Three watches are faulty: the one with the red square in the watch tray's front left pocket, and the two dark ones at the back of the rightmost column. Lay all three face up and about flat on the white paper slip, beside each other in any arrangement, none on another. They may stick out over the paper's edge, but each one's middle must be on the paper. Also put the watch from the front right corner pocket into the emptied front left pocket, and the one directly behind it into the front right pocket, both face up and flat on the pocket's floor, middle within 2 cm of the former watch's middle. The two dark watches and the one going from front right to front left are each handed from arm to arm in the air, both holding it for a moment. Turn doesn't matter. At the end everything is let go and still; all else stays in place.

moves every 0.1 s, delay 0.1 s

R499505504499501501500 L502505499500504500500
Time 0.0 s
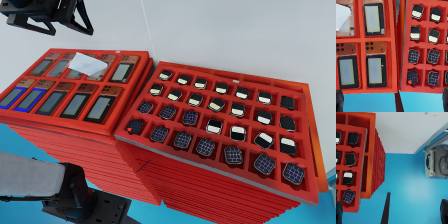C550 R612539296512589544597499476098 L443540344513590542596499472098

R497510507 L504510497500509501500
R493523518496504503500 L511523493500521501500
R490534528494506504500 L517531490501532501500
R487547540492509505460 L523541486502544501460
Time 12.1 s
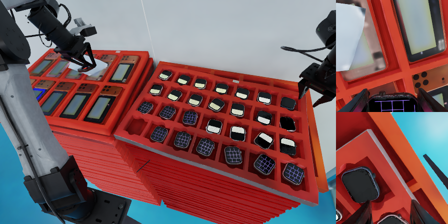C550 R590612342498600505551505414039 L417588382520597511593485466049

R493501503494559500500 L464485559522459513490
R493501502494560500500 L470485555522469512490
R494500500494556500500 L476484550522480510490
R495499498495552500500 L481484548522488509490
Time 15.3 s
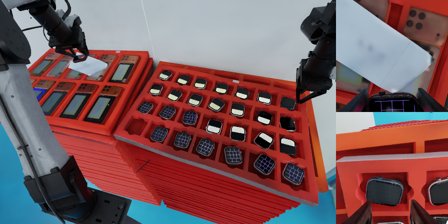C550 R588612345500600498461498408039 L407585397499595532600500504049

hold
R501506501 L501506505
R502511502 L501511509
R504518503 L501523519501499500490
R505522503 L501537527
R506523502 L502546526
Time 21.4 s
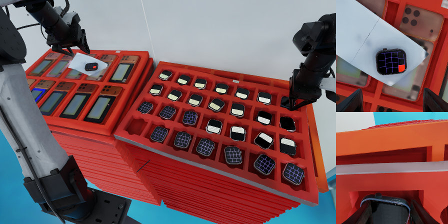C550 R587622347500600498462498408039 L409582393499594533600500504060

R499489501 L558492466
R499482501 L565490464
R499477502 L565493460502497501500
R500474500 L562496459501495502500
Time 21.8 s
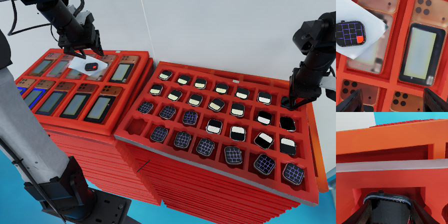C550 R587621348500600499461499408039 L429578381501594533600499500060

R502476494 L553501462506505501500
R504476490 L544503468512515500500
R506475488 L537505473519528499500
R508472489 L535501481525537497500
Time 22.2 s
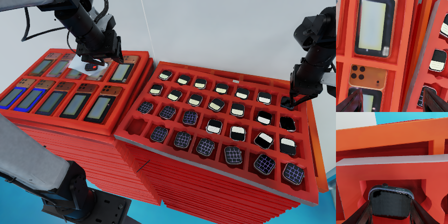C550 R587619348500600498461498408039 L448578363507592539599499486060

R506473490 L540499486529545496506
R505473492 L546498487531550496506
R504475492 L549497486531552496500
R504478492 L550496484532554496500
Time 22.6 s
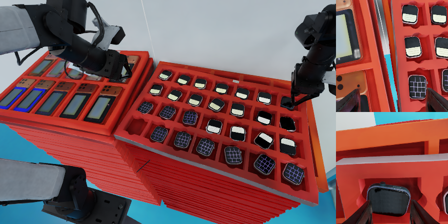C550 R587617347500600498461498408039 L456579355527581552588501452065

R504479492 L550496482532555496500
R504478492 L550496480533555495500
R504480494 L547497481533555494500
R503485497 L545498481533555494500
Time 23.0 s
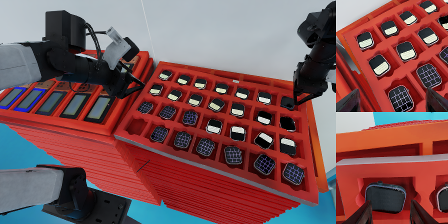C550 R588614346500600498461498408039 L468580348557566549554516417065

R501494498 L549508488525541495500
R500502498 L552520494517527496500
R499504499 L545522499510515497500
R499504500 L534516505507507497500
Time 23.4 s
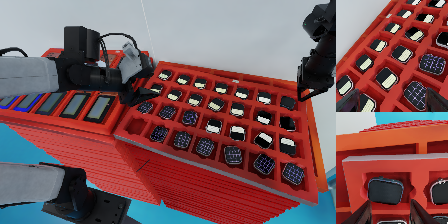C550 R589611345500600499462499408039 L485586342577554533516533407065

R500503500 L517506511505501497500
R500503500 L507503510503499498500
R500503500 L504505506
R500502501 L503507503
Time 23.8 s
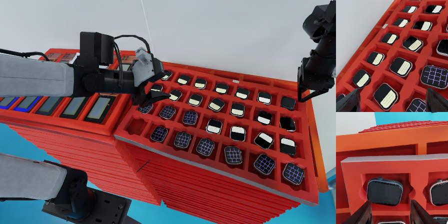C550 R588611345500600499462499407039 L488585345579550535516537409065

R500502501 L502508502
R500502501 L502508501
R500502501 L502508500
R500502501 L501505500
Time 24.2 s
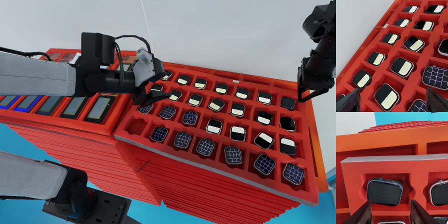C550 R588611345500600499462499407039 L488586345579550535517537409065

R500502501 L501503499
R500502501 L500502499
R500502501
R500502501
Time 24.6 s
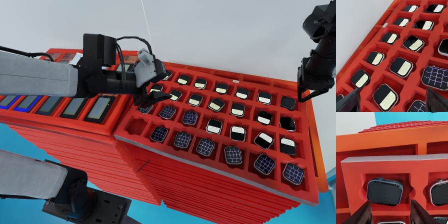C550 R589611345500600499462499407039 L488587345579551535517536408065

R500502501
hold
hold
hold
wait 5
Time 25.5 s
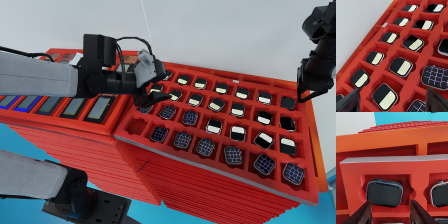C550 R588612345500600498462498408039 L488587345579551535517536408065

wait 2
R501504501
R502510502
R503517502
R504524501
R504525499
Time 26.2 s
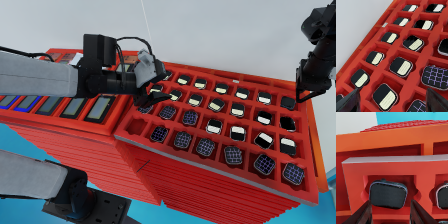C550 R589615347500600500462500408039 L488587345579551535517536408065

R505524497
R503517497
R502510497
R501506497
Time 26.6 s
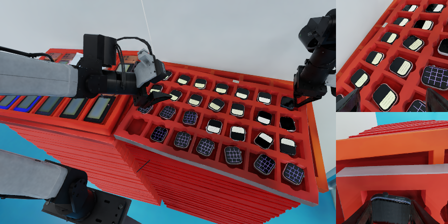C550 R590619347500600500461500408039 L488587345579551535517536408065

R501505495
R501505494
R501504494
R501502497
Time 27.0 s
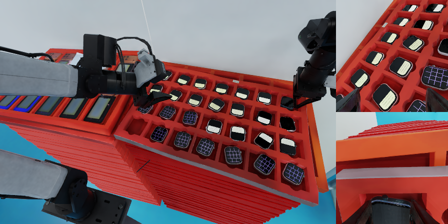C550 R590621347500600499462499408039 L488587345579551535517536408065

hold
hold
hold
R500499500499500501515
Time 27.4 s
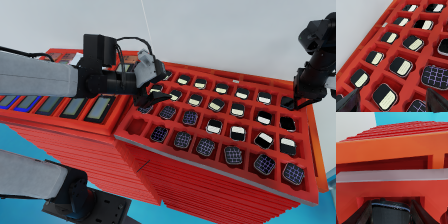C550 R590621346500600499462499407039 L488587345579551534517536408065

R500499500499500501515
R500499500499500501508
hold
R499498501
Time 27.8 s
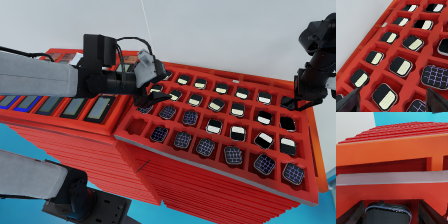C550 R590621346500600498462498407053 L488587345579551534517536408065

R499498501
R499501501
R499504501
R499507501
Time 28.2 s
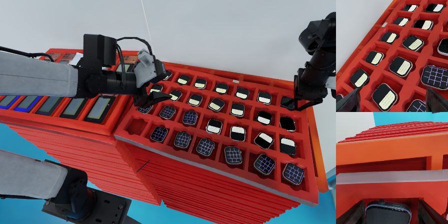C550 R590621346499600498462497407053 L488587345579551534517536408065

R500509501
R498507502
R497505502
R497504501501501500487
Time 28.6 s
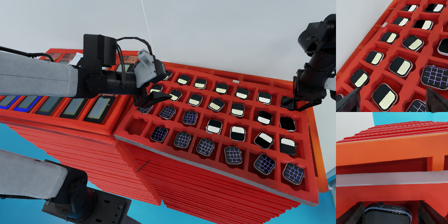C550 R590622346499600497462497407053 L488587345579551534517536408065

R497504499501501500487
R498504499501501499493
R497504497
R497504498500501500511
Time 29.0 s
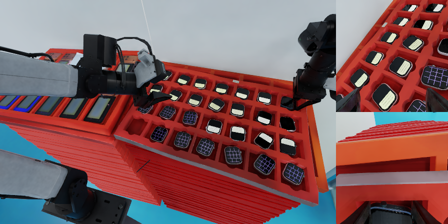C550 R590622347499600498462498407041 L488587345579551534517536408065

R497504499500501500511
R493504501500501500506
R490504504
R490504504
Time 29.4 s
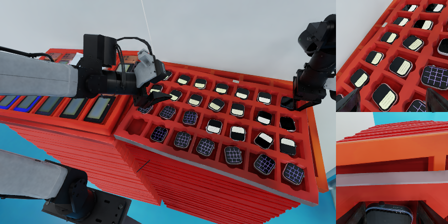C550 R590622346499600497462497408051 L488587345579551534517536408065

R491503504
R492504504
R493504503
R493505503501500500487
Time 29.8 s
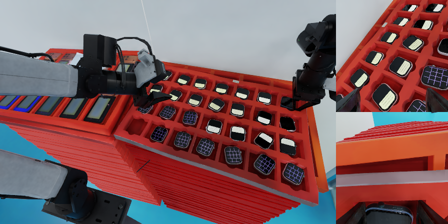C550 R590622346500600497461497408051 L488587345579551534517536408065

R494504503501500500487
R494504501500500501493
R494504500
R494504500
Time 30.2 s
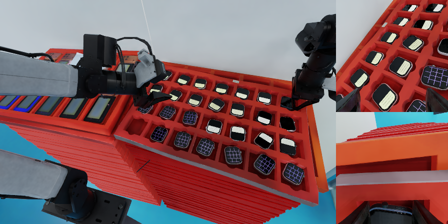C550 R590622347502600498461499408043 L488587345579551534517536408065

R494504500
R494504500500500502506
R494504500
R494504500
R494504500
R494504500
R494504500
R494504500
R494504500
R493504500
R493504500500500502514
R493504500500499502505
R493504500
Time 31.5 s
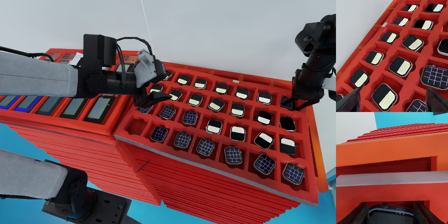C550 R590623347502600497460498408048 L488587345579551534517536408065

R496503501
R495503500
R495503500500499503500
R495503499
R495498499
R495492499
R495486499
R495479500
R495474501
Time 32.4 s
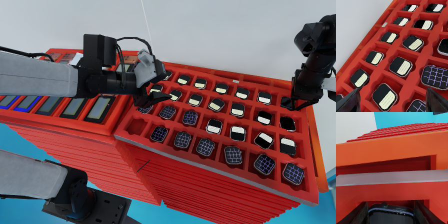C550 R590623347502600498460499408046 L488587345579551534517536408065

R495469500
R501470498
R513472493
R522471490500501496493
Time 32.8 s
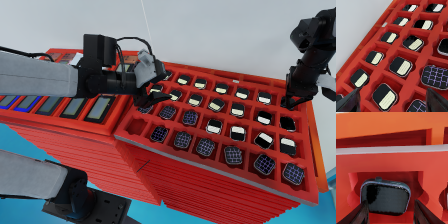C550 R584620348496600497462496408046 L488587345579551534517536408065

R525468491501501495493
R524468492502501495500
R523469493502501495500
R522470494502501495500
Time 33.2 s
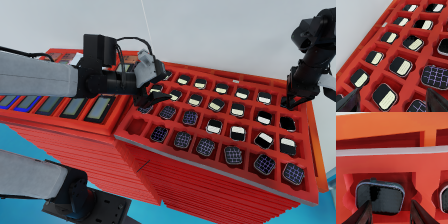C550 R584619346495600496463495407039 L488587345579551534517536408065

R521472495502501495500
R520473495502501495500
R520473496502501495500
R519475497502501495500
